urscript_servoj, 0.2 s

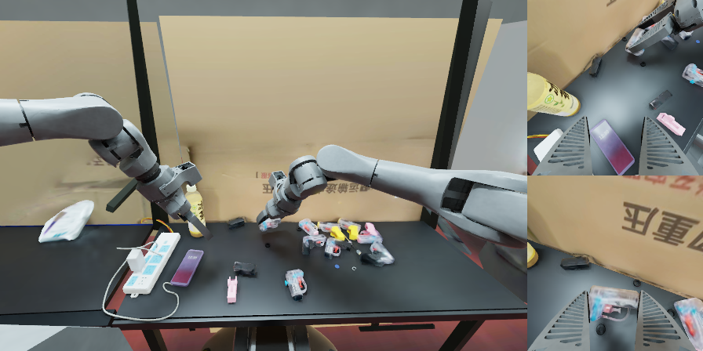R joints -18 -34 -76 -93 109 -44 -48, 389 3 83, 52 24 -82, 40 -92 -1, 82. L joints -16 74 102 -115 -82 62 -10, 270 223 143, 28 -29 -92, -72 -69 0, 92. Base. Camera -243 26 589, 89 0 -46, 1 -100 1
servoj([-0.3153, -0.5983, -1.3255, -1.6238, 1.9020, -0.7711, -0.8443]) # right
rq_move(80) # right
servoj([-0.2727, 1.2835, 1.7877, -2.0088, -1.4263, 1.0823, -0.1826]) # left
rq_move(59) # left
set_base([0.000, 0.000, 0.0000])

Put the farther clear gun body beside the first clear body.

servoj([-0.3146, -0.7363, -1.3310, -1.7435, 1.8037, -0.8360, -0.6606]) # right
rq_move(167) # right
rq_move(60) # left
